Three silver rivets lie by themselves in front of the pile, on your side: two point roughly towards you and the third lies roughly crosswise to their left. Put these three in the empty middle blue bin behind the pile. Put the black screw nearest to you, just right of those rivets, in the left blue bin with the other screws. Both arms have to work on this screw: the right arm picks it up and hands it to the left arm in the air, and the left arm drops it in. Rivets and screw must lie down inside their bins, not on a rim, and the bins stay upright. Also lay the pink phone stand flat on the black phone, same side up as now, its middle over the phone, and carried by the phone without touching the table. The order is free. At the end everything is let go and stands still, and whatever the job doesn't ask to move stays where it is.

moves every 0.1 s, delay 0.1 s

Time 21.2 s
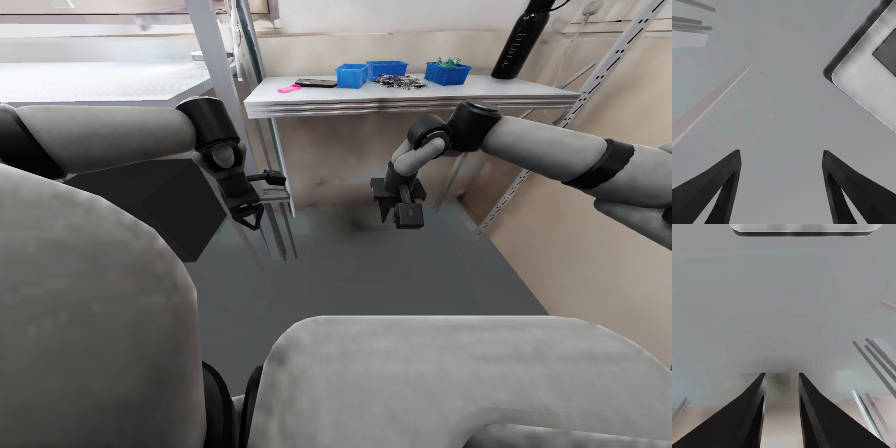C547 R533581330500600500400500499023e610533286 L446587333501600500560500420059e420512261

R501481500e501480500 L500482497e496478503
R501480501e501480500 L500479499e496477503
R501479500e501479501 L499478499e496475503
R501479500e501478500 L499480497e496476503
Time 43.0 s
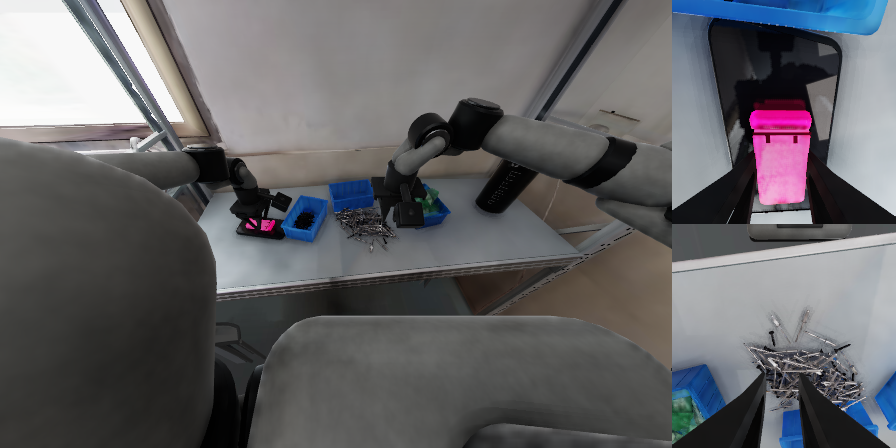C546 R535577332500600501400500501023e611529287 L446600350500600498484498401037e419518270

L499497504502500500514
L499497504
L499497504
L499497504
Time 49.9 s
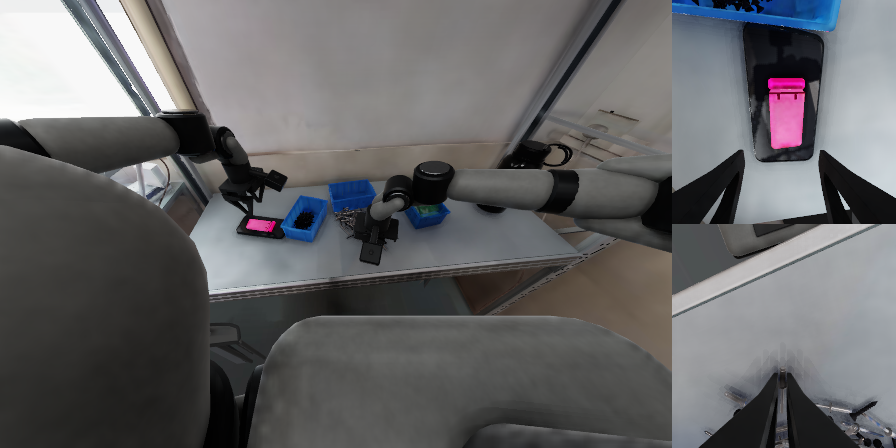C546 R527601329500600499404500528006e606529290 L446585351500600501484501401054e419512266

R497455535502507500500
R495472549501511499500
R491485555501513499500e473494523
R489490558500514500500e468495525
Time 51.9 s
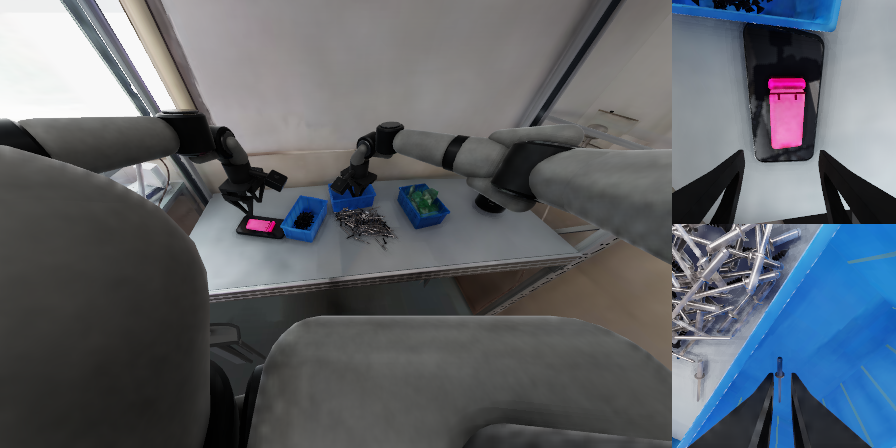C546 R521601382501600500426501567012e573530310 L446585351500600501484501401054e419512266

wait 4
R500485500500493500500
R500472500500486500500
R503457496501478500507
R507451490501472499507
R515471472500472499505e519475489
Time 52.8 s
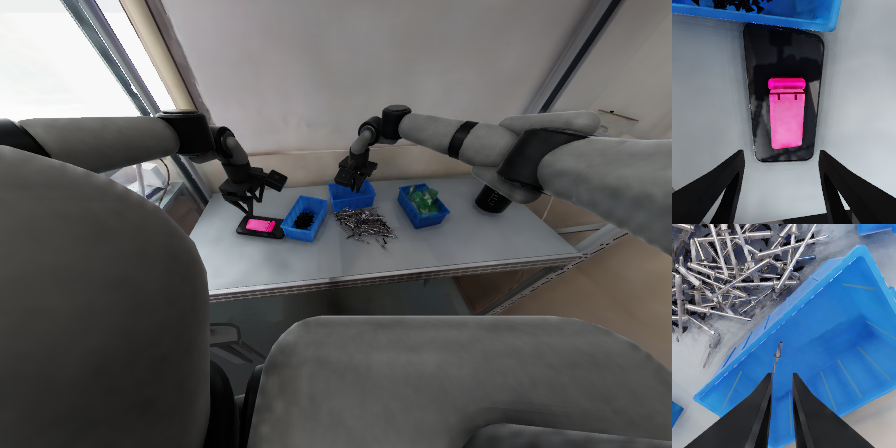C546 R520589380499600500411500545016e574526309 L446585351500600501484501401054e419512266

R520491458500474499500e531476483
R524503451500474498500
R524505452500476499500
R524506452501476499500
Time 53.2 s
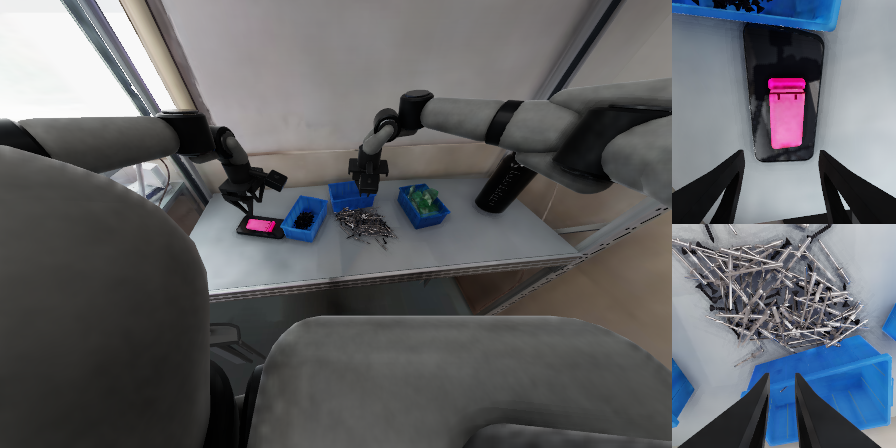C546 R525584363500600500400500506018e585518303 L446585351500600501484501401054e419512266

R523504453501475499500
R524505452501475499500
R523506452501475499500
R521512456500478499500
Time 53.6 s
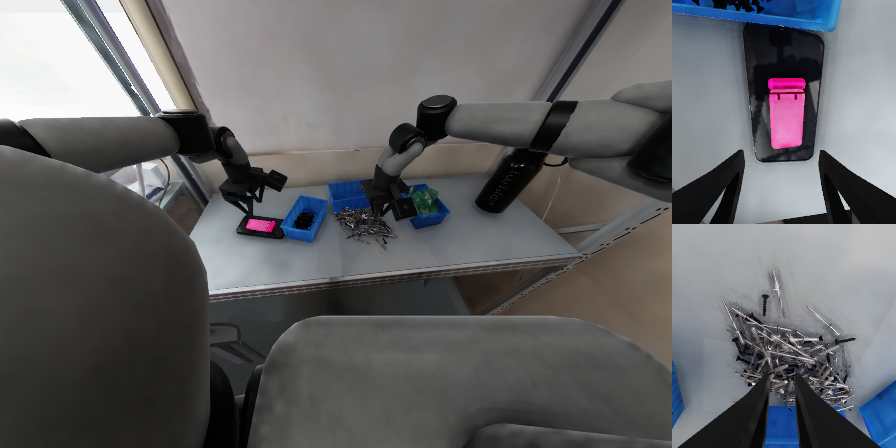C546 R532586342499600501405500468018e596516295 L446585351500600501484501401054e419512266

R519518462500481499500
R512523478499490499500
R505522493
R502517500
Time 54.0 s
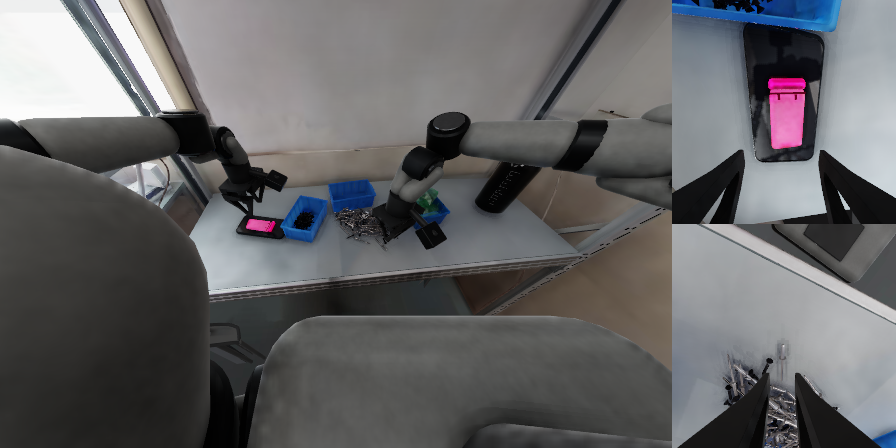C546 R538592330501600500415501448018e603518290 L446585351500600501484501401054e419512266

R500513500
R499510501
R499510501
R499506501
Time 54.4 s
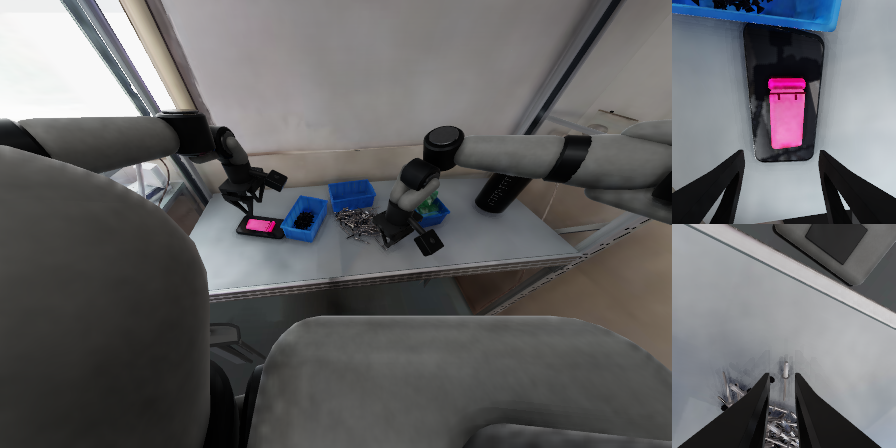C546 R539598329501600499415501448018e604522291 L446585351500600501484501401054e419512266

R499502502
R499500502
R499500502
R499500502
R500500502
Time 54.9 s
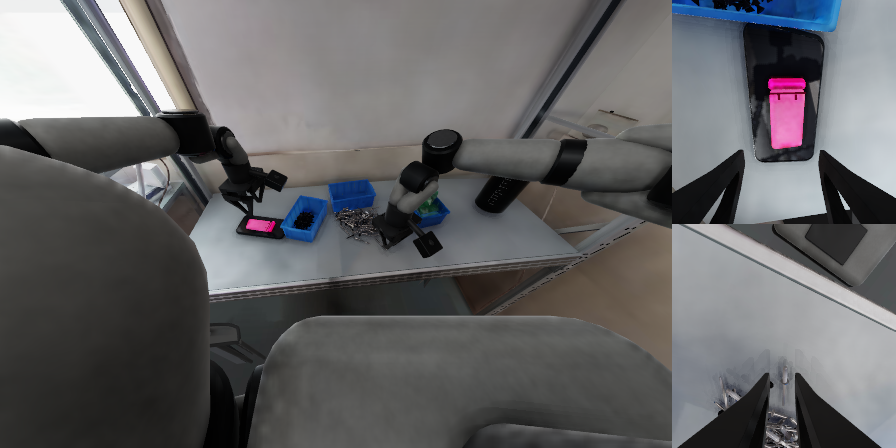C546 R539599329501600499415501448018e604523291 L446585351500600501484501401054e419512266

hold
hold
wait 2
R497503501501503500500
R495508501501505500500
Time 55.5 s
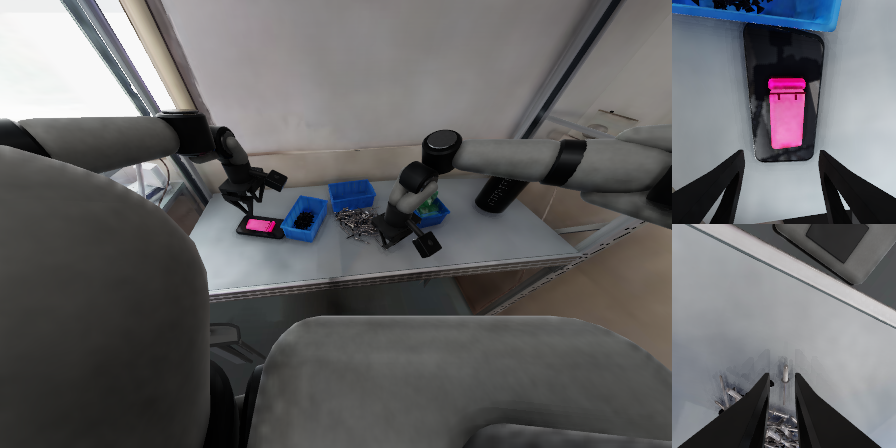C546 R538599330501600500414501449018e604523291 L446585351500600501484501401054e419512266

R498510499
R500510498
R501510497
R500510497
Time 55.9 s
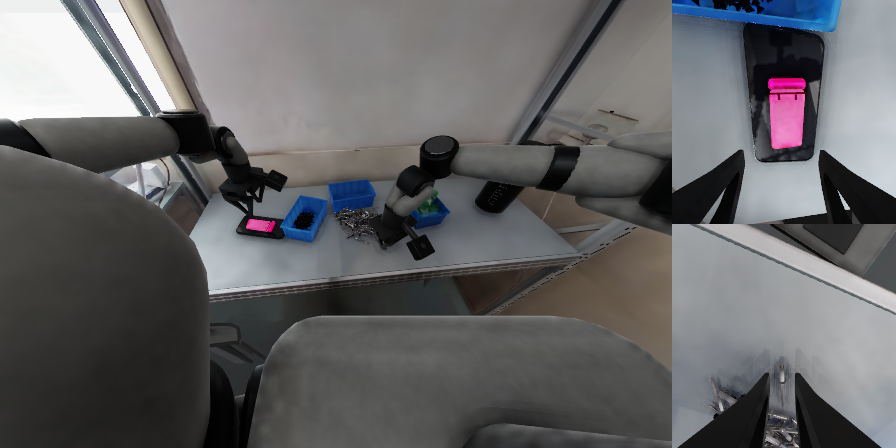C546 R537602331500600502412501452018e604525292 L446585351500600501484501401054e419512266

R500507498499499499495
R500503498499499500495
R501501498499500499493
R502501498499500499494
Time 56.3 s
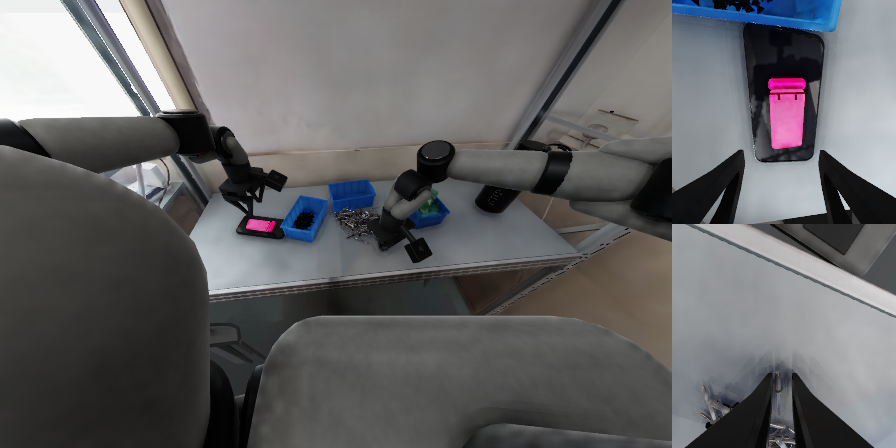C546 R536603331500600502412501452013e604526292 L446585351500600501484501401054e419512266

R503501498500500499495
R502501498499500499495
R502501498499500499495
hold
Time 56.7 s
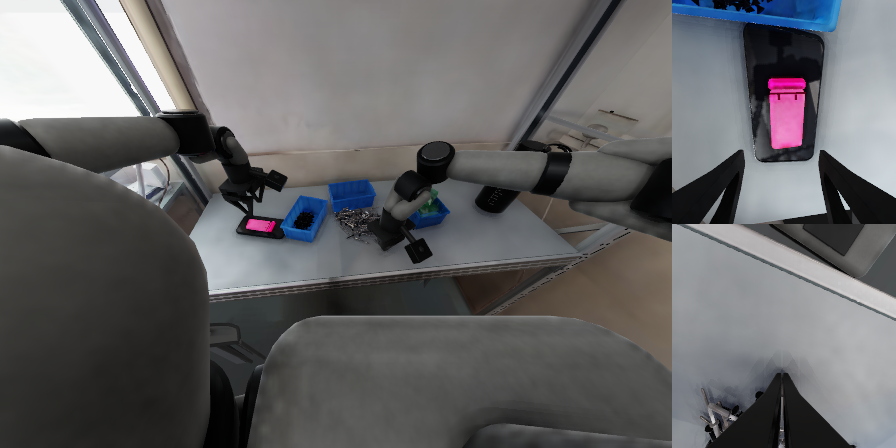C546 R537604330500600501412501452001e604526292 L446585351500600501484501401054e419512266

hold
hold
hold
hold
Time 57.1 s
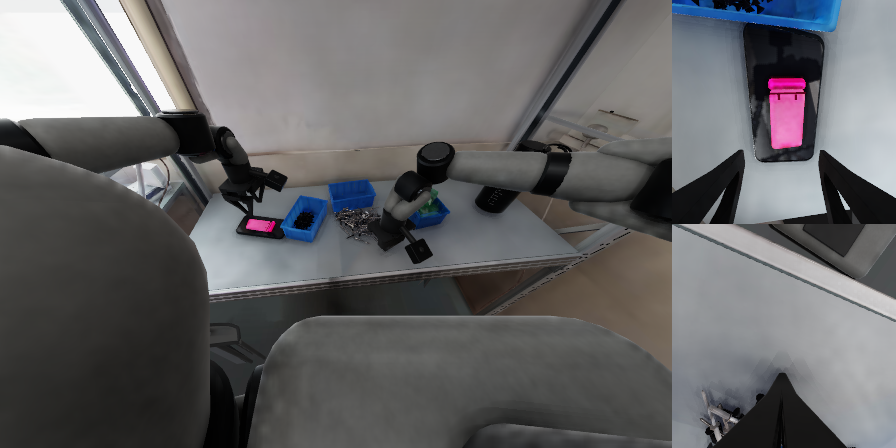C546 R537604330501600501412501452001e604526292 L446585351500600501484501401054e419512266

hold
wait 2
R500485499500500501506
R500471499
R497459513501506500500
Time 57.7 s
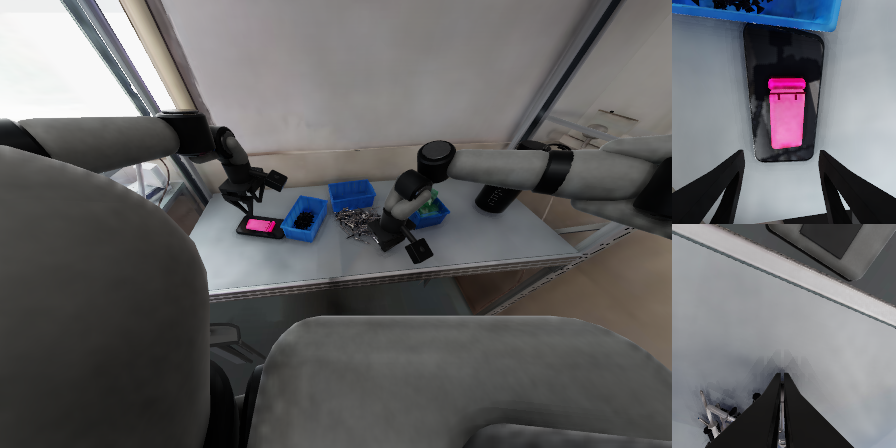C546 R536601329500600499412499452002e603524292 L446585351500600501484501401054e419512266

R493456524502512499500
R485469541503523499500
R478483548502531499500
R476491550500534499500
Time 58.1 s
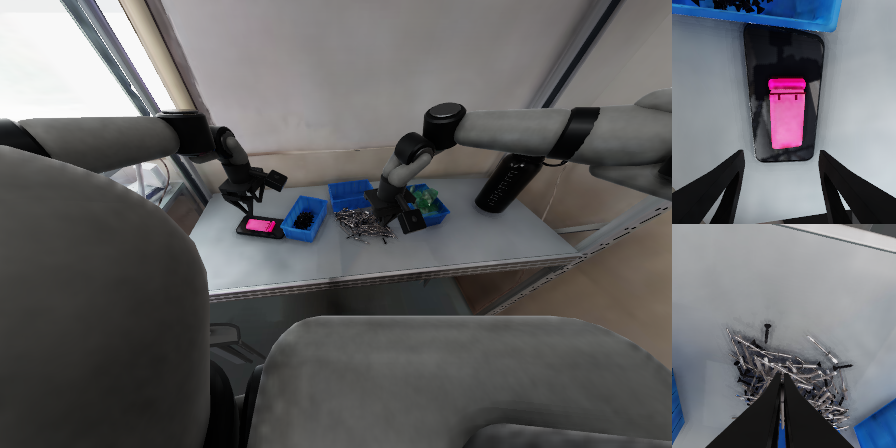C546 R533587341500600501403500476002e599516293 L446585351500600501484501401054e419512266

R475492548500533500500
R474490550501533500500
R473487551501533501500
R472487551501533501500
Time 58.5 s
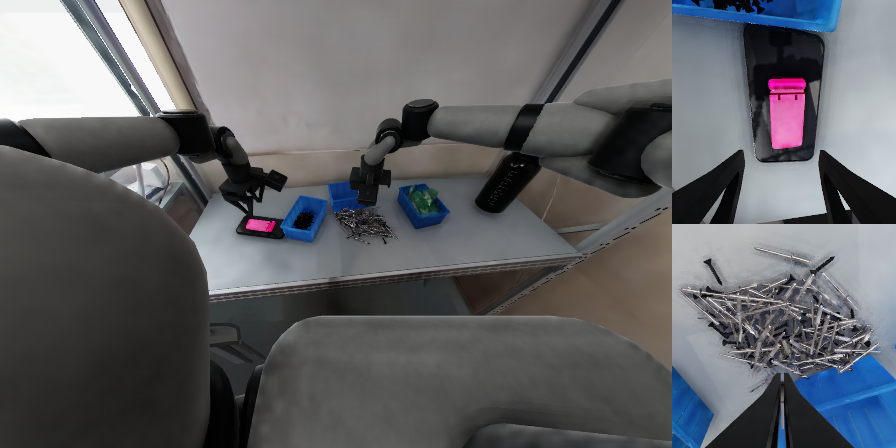C546 R524586360501600500403501526002e588517301 L446585351500600501484501401054e419512266

R471490549501533501500
R475505537501525501500
R480521526500516501500
R490532513500508501500
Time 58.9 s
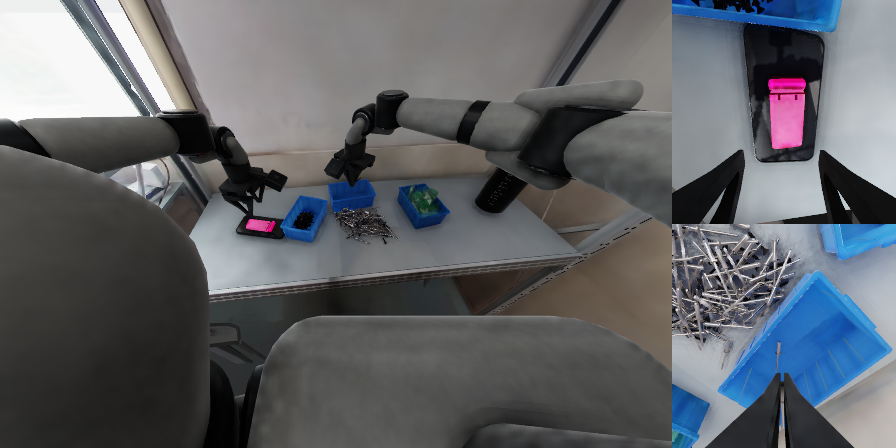C546 R516585378501600501422500563002e574521308 L446585351500600501484501401054e419512266

R496536504500503501500e489513504
R498527502e493507502
R499521503
R496509502501499501514
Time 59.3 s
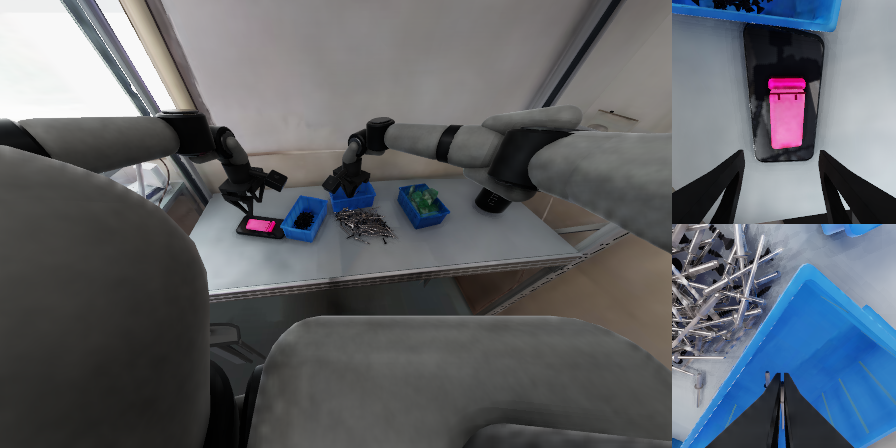C546 R515599380501600499426501567002e569526310 L446585351500600501484501401054e419512266

R497501502501499501514
R499499502501500500509
R499499502
R499499502
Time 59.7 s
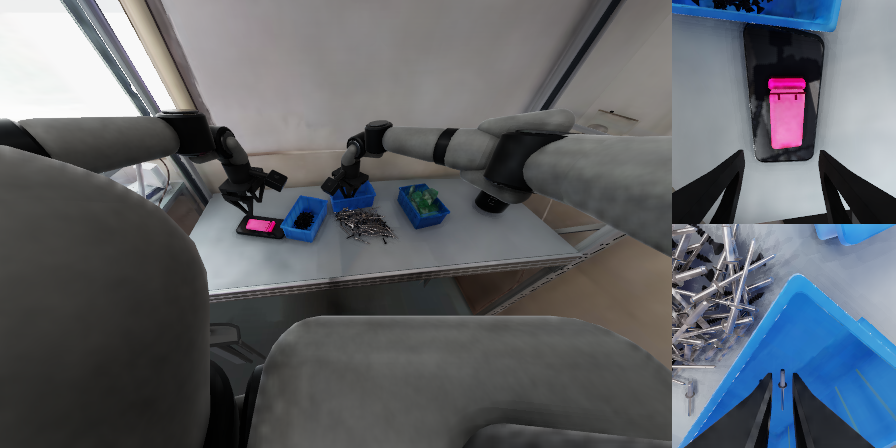C546 R514600380500600500426501567014e568527310 L446585351500600501484501401054e419512266

R500499502
R500499502
hold
hold
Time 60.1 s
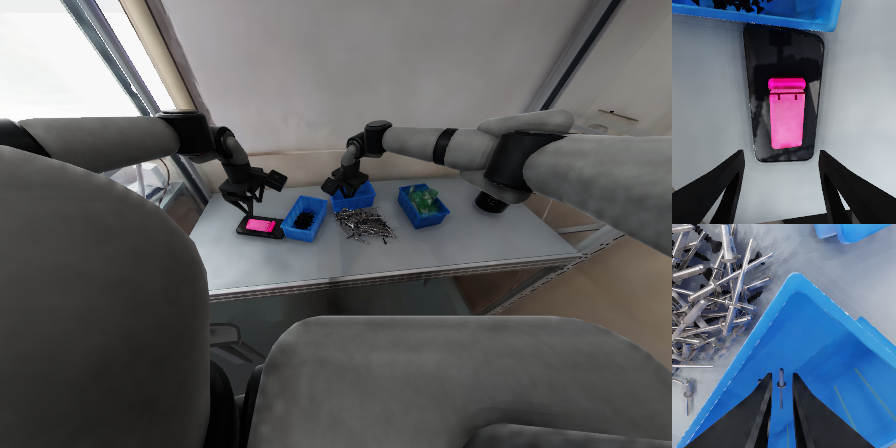C546 R514600380501600500425500567014e568527310 L446585351500600501484501401054e419512266

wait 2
R500485500500509500500
R500471500500517500500
R498457494500525500500
R502452491500532500500
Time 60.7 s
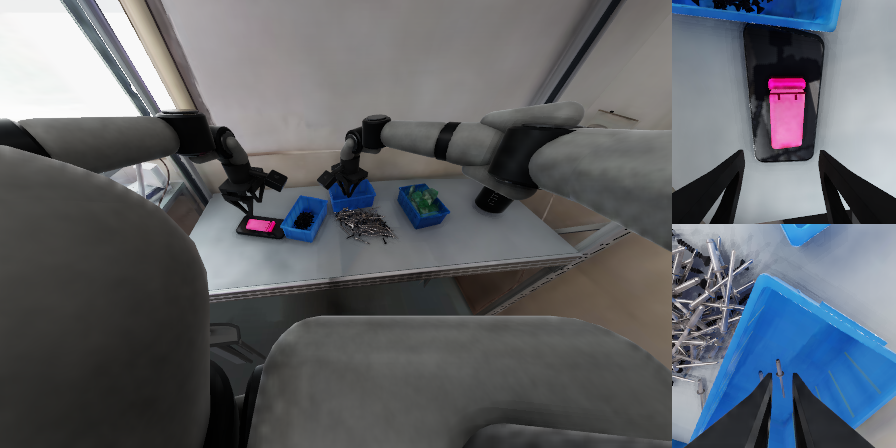C546 R513594381499600501439499579014e569524309 L446585351500600501484501401054e419512266

R506471472500533500500
R508489456500533499500
R508503448499532499500
R509505448499532500500
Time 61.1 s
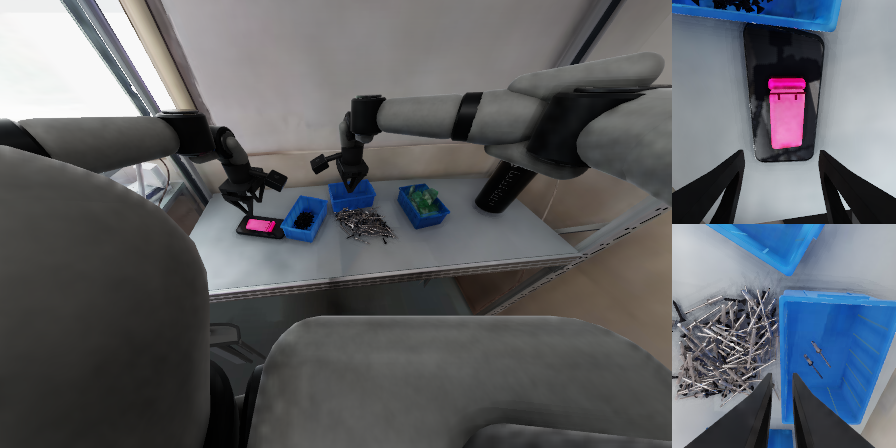C546 R514584368499600502483498599014e573515306 L446585351500600501484501401054e419512266

R509506448499532500500
R507508446498532500500
R505513453498527501500
R507516456499525499500
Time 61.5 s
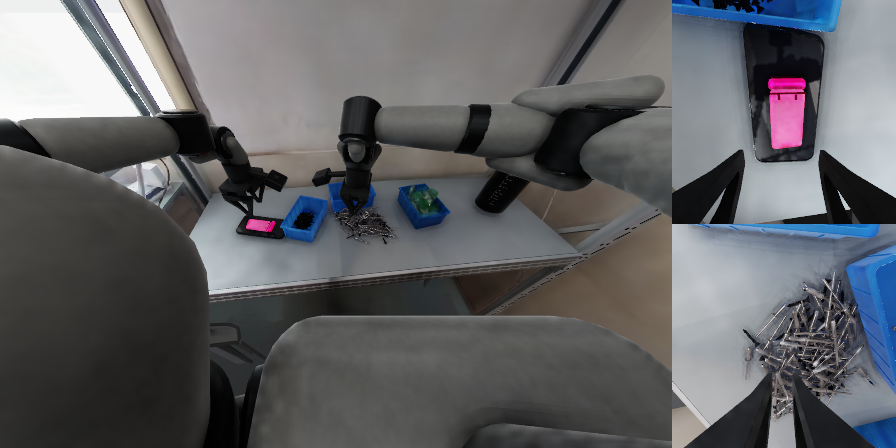C546 R516587348499600502525498597014e578519306 L446585351500600501484501401054e419512266

R507519468499519499500e499481492
R506521480499515499500e496479493
R506513494501510499500e495482494
R502504504502503500500
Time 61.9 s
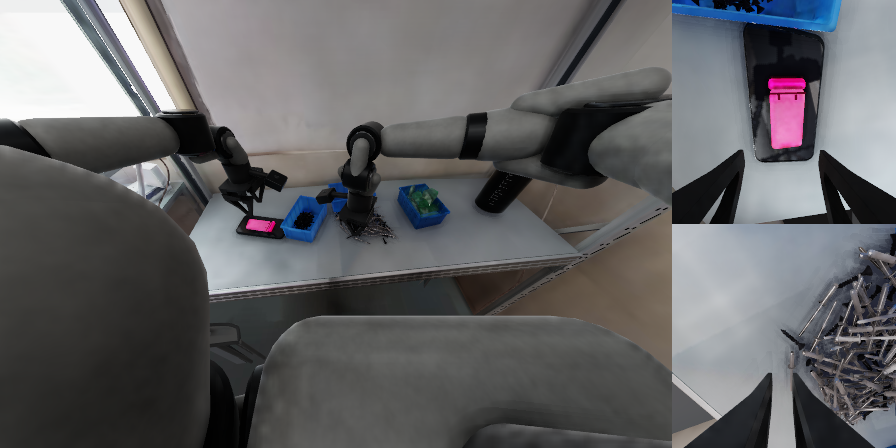C546 R518596338500600500543500590014e578517305 L446585351500600501484501401054e419512266

R498504501
R498507500e493489498
R498504500e493488497
hold
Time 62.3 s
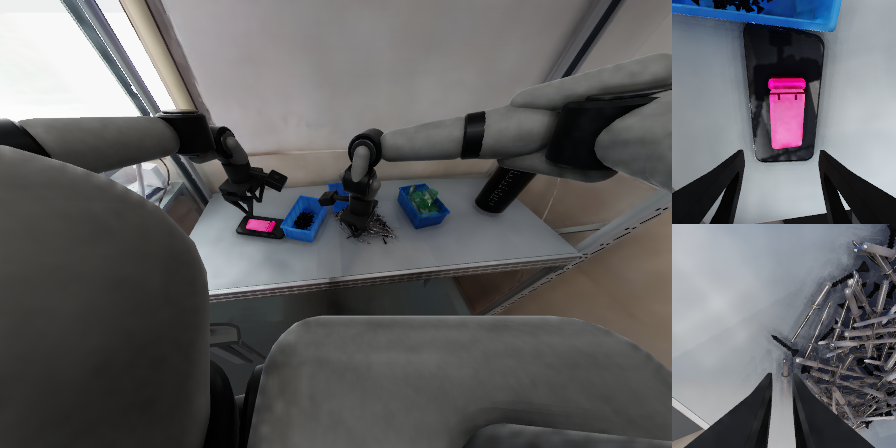C546 R518599339500600500545500590014e576514304 L446585351500600501484501401054e419512266

R497496502
R497497501
R498497501
R498497500
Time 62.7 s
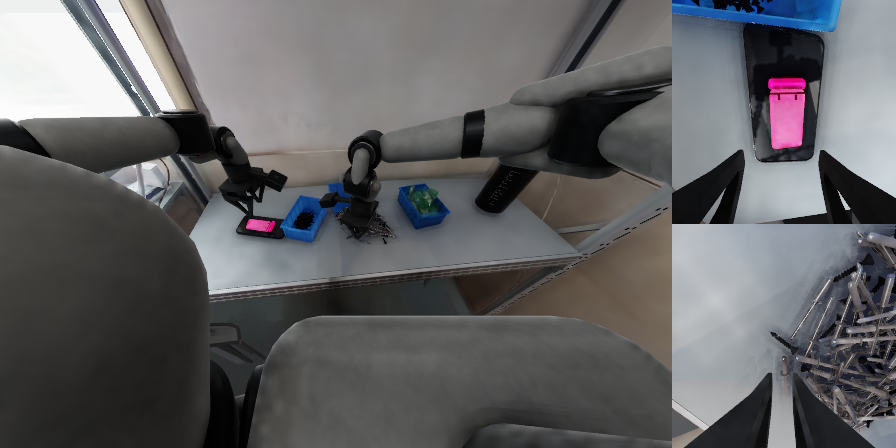C546 R519599339500600500544500590014e576513304 L446585351500600501484501401054e419512266

R499498500
hold
hold
R502502498500498500500
R505506497500497500500
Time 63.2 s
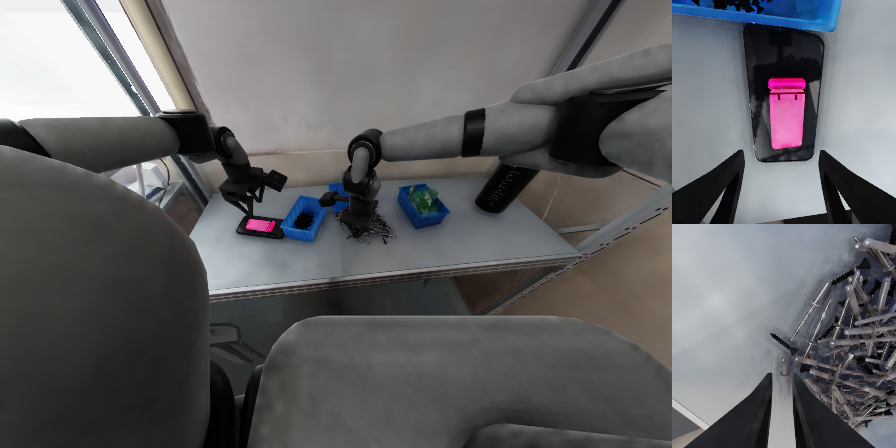C546 R518599339500600501544499590014e576513304 L446585351500600501484501401054e419512266

R505508497e500493497
R505509497e497491497
R506505498
hold
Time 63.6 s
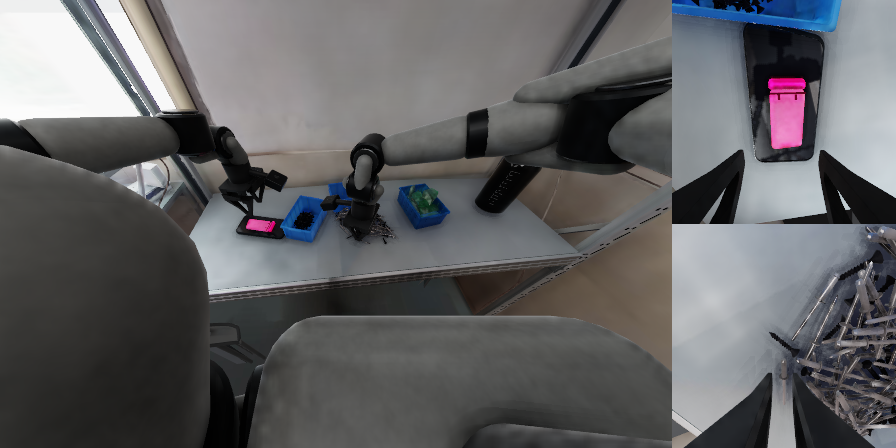C546 R519601339499600502542499591014e576512303 L446585351500600501484501401054e419512266

hold
R501501498
R501501498
R501501498
R502501499
hold
